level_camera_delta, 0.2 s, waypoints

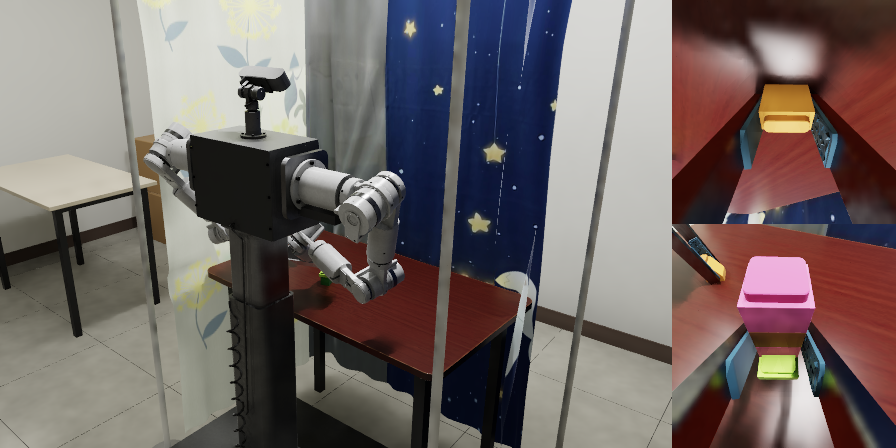R -36 827 1844, 27 57 77, 94 0 -33, 31. L -99 880 2050, 34 94 -5, 17 0 99, 31. Camera 895, 0 34 94, 100 0 0

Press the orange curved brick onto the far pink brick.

R500500500500500500469 L500500500500500500469
